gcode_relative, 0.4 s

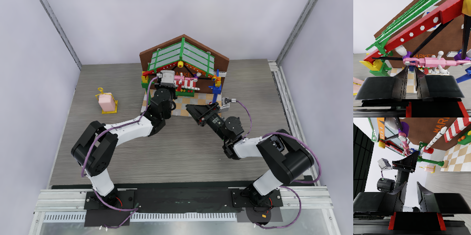R 318 -37 213, 76 63 15, 19 0 -98, 29. L 447 50 222, 100 -8 -2, -8 -100 1, 15. Camera -162 7 966, 50 1 -87, -1 -100 -2

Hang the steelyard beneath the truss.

T1 G91 G1 X0.0 Y0.0 Z0.0 A0.0 B0.0 C0.0 S28.6
T2 G91 G1 X3.8 Y-0.7 Z0.5 A-0.5 B-1.3 C-0.1 S0.0
